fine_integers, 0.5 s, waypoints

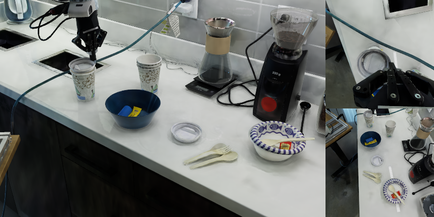R 361 397 147, 4 3 -100, 78 63 6, 2. Camera 532 -823 672, 5 85 -52, 100 -6 0
36144,39723,14653,13452,28099,780,243

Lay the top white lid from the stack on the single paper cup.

36122,39508,14843,13470,28074,793,0
